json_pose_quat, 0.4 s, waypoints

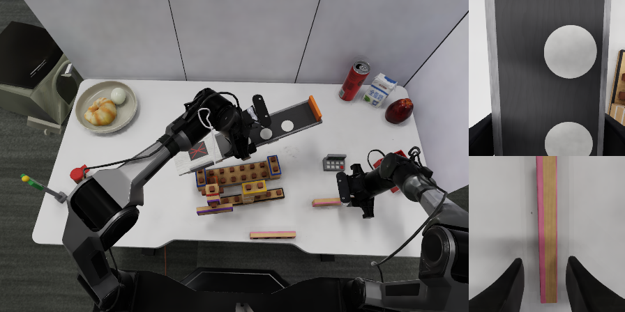R 249 -302 60, -1 17 -98, 99 11 1, 29. L 356 -4 199, 22 -27 -94, -93 -35 -12, 70. Camera 2 0 859, 42 3 -91, 4 -100 -1
{"right": {"position": [0.249, -0.302, 0.060], "rotation": [0.063, -0.666, -0.741, -0.060], "gripper": 0.029}, "left": {"position": [0.356, -0.004, 0.199], "rotation": [0.047, 0.805, -0.566, 0.172], "gripper": 0.070}}

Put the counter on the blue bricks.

{"right": {"gripper": 0.030}, "left": {"position": [0.337, -0.023, 0.144], "rotation": [0.055, 0.770, -0.626, 0.114], "gripper": 0.029}}
